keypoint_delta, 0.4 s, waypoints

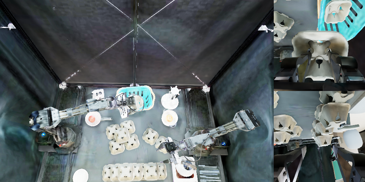R 158 1081 101, -79 54 -28, 24 -15 -96, 60. L -1 1010 391, 67 71 23, -18 -14 97, 35. Camera 1254, 2 90 44, 100 -2 0

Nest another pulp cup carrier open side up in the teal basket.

R493515458539546491549539485 L565502601388566498394563446
